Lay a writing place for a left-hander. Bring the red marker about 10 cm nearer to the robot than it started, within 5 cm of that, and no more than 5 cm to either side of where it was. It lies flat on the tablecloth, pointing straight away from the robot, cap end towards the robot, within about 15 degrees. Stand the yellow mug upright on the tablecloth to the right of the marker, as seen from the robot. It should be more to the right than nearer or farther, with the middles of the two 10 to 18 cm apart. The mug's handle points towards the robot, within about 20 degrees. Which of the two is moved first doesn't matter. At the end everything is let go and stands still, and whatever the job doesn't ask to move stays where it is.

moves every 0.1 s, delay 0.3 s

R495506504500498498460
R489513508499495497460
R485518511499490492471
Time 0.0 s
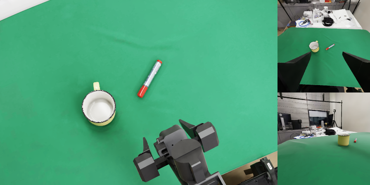C576 R516763292466564569589499545087

R485519511498486488493
R484519511498481485509
R483519511497479484500
R483520511497478484500
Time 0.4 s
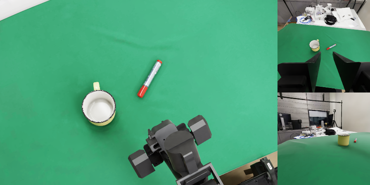C576 R511769296465569563583492555047

R483520510497477485500
R483520510498476487500
R483520510498475488500
R484522511497475488500
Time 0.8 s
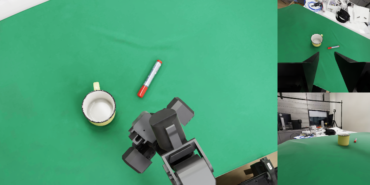C576 R504777300463579549559480578042

R484522510497475489500
R483522510498474491500
R483522510498474492500
R483523510497473493500
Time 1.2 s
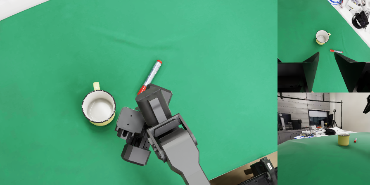C576 R498786304462587532526477594042

R483523509497473494500
R483524508497473496500
R484524508497473497500
R485524508498475499500
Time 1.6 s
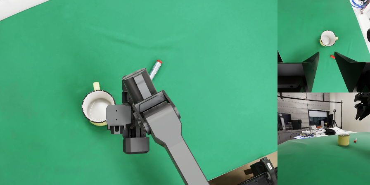C576 R491795307461591513487481597042

R485524506498477500500
R486523505498485500500
R489521504499491500500
R494513502500496500500
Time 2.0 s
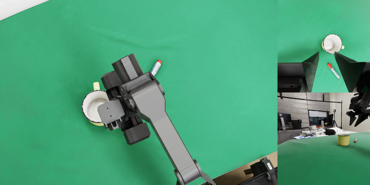C576 R485805310461592496455485588042

R498505501
hold
hold
hold
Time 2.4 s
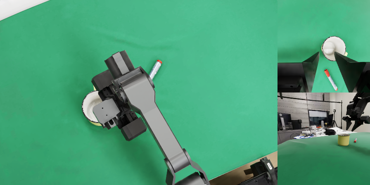C576 R482811311461592492448486584042

hold
R499510498
R499520497
R495528495
R491529494
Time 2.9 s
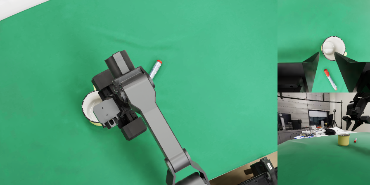C576 R482812311461592492448485584042

R492523495
R494516496
R497507499500500501460
R499502500500500501460
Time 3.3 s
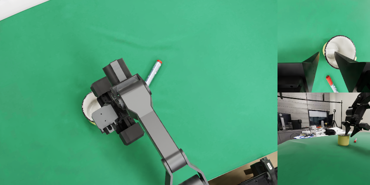C576 R479823308461592491447486584042

R500499500500500500474
R500499499500500500494
R500500500500500500495
R501500500500500500495
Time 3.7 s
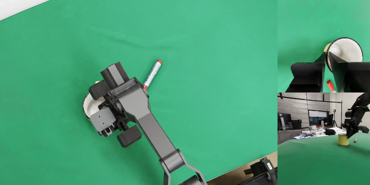C576 R479824308461591491448485584006

R500500500500500500495
R500495499
R501489500
R502485497
R504484495
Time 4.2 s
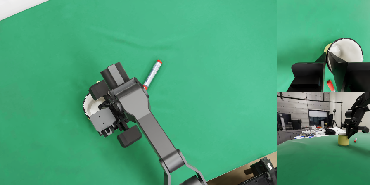C576 R479824308461592491448486584006

R503489497
R501495499
R499498501
R499498500
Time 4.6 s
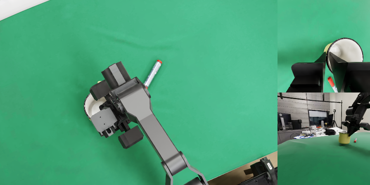C576 R480820306461592491448486584006

R499498500
hold
hold
hold
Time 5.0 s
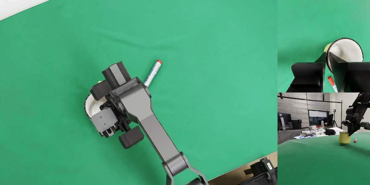C576 R480820306461592491448487584006

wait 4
R509499499500502500495
R517500496500504500495
R522499495500511500495
R521499493500517499495
R518500493499523499495
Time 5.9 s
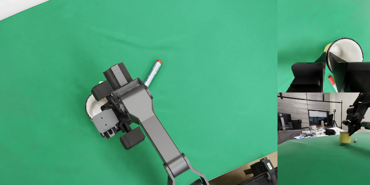C576 R483819306461592492450486585006

R516500494499525500495
R515500496499526500495
R514499497500526500495
R514499499500527500495
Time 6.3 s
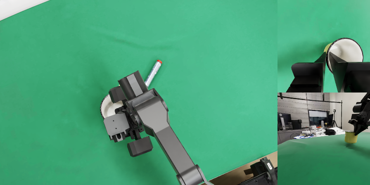C576 R491818303461592503475486596006

R514500499499527500495
R514500501499526500495
R514500502499526500495
R515500504499526500495
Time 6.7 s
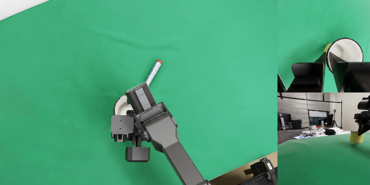C576 R496818303466592517511486598006

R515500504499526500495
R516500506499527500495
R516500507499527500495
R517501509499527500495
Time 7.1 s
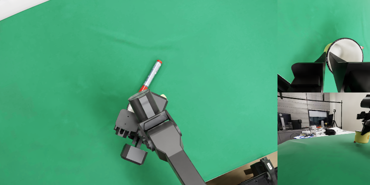C576 R502817304474593526545487589006

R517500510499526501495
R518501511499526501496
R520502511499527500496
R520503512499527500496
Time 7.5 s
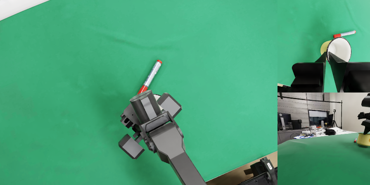C576 R508817307485593534573488567005

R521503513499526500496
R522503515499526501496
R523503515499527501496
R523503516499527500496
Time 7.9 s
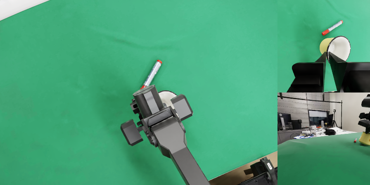C576 R515817312498593536592488536005

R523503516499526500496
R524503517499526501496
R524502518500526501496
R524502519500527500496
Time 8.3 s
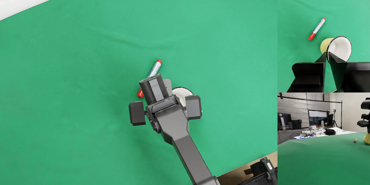C576 R524817319510593534599489501005

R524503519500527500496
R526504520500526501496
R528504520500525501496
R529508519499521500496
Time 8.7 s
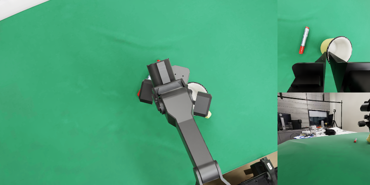C576 R533817326521593529593490465005

R529511519499518500496
R521515513499510500496
R500500500500500500496
R500500500500500500496
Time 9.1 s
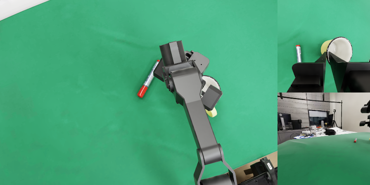C576 R543817335528593524579492440005

R497504497
R500504501
R502503499
R501504499
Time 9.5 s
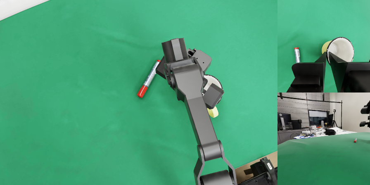C576 R543818335527593523580491441005

R501504499
R499505501
R497506503
R496508505
R496509505498500499496
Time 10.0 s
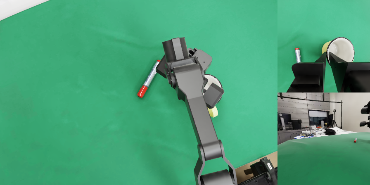C576 R543818335527593523580491440005

R496508505
R497508504
R498507503
R498507502
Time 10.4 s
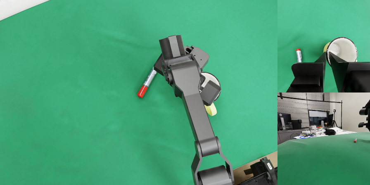C576 R541820337528593522580490441006

R499506501
R500505500
R500505500
R500505500
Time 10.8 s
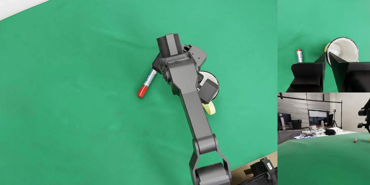C576 R540821338529593522580490441006

R500505499
R500505499
R500506499
R500505499
R500505499499500500522
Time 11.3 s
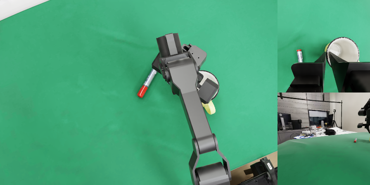C576 R540821338529593523580490441006

R500505499499500500522
R500505499499500500519
hold
hold
hold
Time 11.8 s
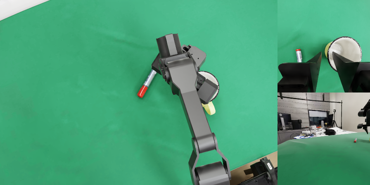C576 R540823338528594521580489441028

hold
hold
R497487497500500500516
R494474494500500500516
R478467490502497500495
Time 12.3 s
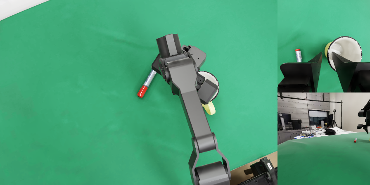C576 R540823338528594521580489441026

R463469487503494501485
R449496498505492502500
R444520509506493503500
R452538511505495503500
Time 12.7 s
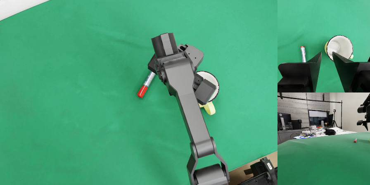C576 R532812335527593524582491444028

R462542508505496503500
R475534506504497502500
R483527505
R492513503
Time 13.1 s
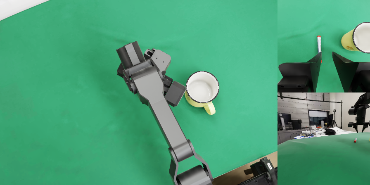C576 R514823338521592533587498450029

R497504501
hold
hold
hold
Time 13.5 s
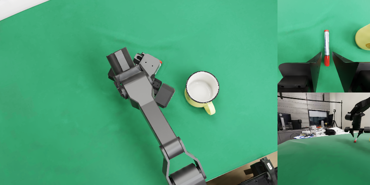C576 R509831339520592535587499451029

hold
R506505508501500501500
R512510515
R510518512501499501500
R503523504
R498519500
R499513500
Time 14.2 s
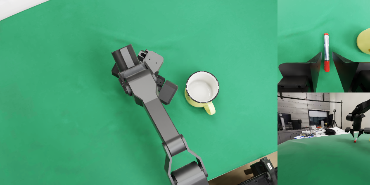C576 R512833342519591536587501451029

R500506500500500500494
R500502500500500500494
R500502499499500499474
R500501500500500500482
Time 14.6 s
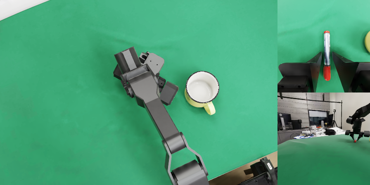C576 R512839343519591537588502452028

R499500500500499500487
R500501499500499500488
R500501500500500500488
R500501500
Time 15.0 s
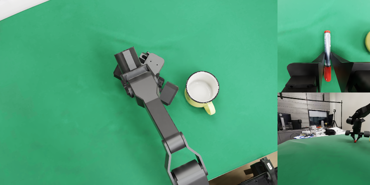C576 R512839343519591537587502452014

R500492499
R500484497
R502479494
R503478491
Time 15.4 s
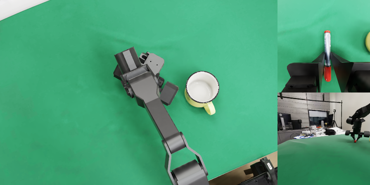C576 R512839342519591536588501452014

R503487494
R502496498
hold
hold
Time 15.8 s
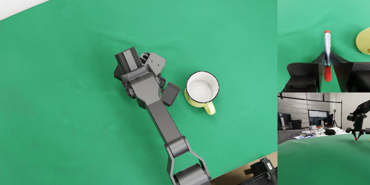C576 R513832340519591536588501452014

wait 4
R501499494499497499490
R502499489499493498490
R503499488499488497490
R503500488499484496490
R503499486499480494490
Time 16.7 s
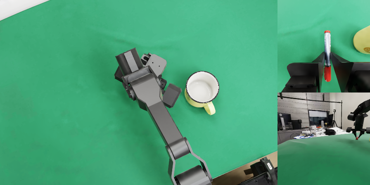C576 R514831338518591536589500455014

R503500484499477493490
R503501484499475493490
R503502484500475493490
R503502484501476492490
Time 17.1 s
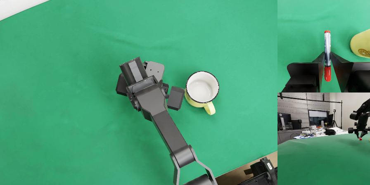C576 R515831332514591539598493480014

R504502484501476492490
R504503485501476492490
R504505485501476491490
R503507487501480492490
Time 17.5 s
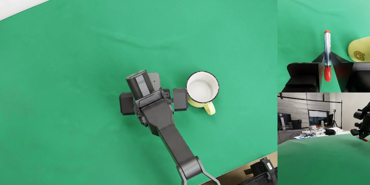C576 R516831326509590543598484514014

R504507489501483494490
R503510492501490497490
R504512494501495498490
R503511496
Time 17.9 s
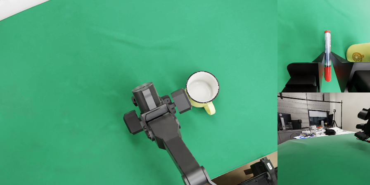C576 R517834321504589546588475541014

R502508498
R500504500
R500502500
hold
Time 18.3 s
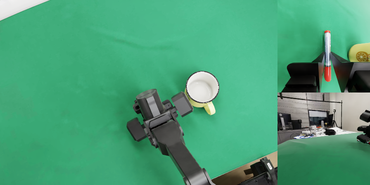C576 R518837319503588547585473545014

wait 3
R500501500500500500515
R500500500500500500515
R500500500500500500514
hold
